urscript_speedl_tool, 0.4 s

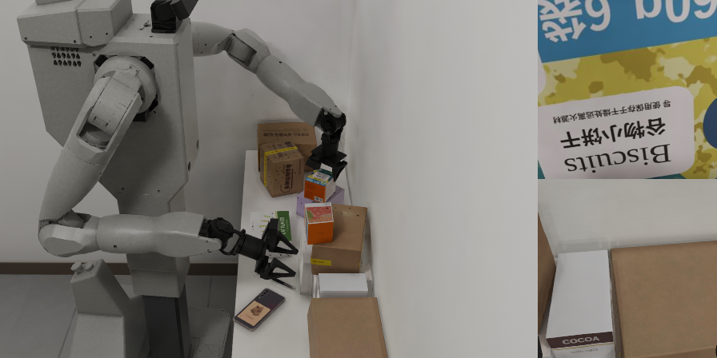R 62 1148 1286, 93 36 -10, -11 1 -99, 89. L 196 1235 1832, -6 100 1, -78 -6 62, 71. Camera 1421, 0 56 83, 100 0 0

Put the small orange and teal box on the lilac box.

speedl(in_tool([0.000, 0.000, 0.000, 0.00, 0.00, 0.00]), a=5) # right
rq_move(3) # right
speedl(in_tool([-0.082, 0.065, 0.009, 0.03, 0.03, -0.44]), a=5) # left
rq_move(72) # left
